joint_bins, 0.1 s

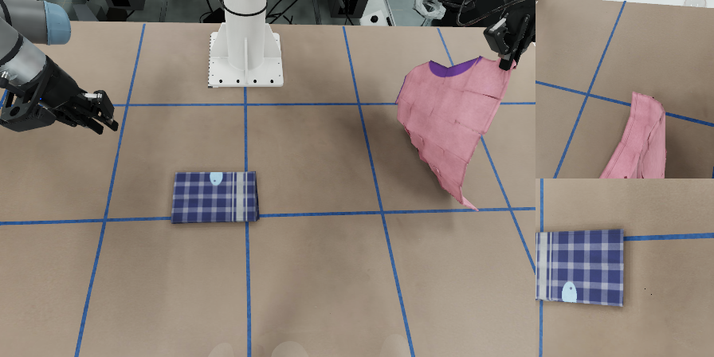R joints 55 -77 116 -81 136 56, 462 -316 252, 0 30 -95, -1 -95 -30, 37. L joints -62 -94 -146 -62 -102 -54, 428 519 405, 34 29 -89, 26 -94 -20, 12. Camera 851 -5 809, -41 7 -91, 5 100 5

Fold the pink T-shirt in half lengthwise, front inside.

128 128 128 128 128 128 107 138 118 136 132 135 121 0
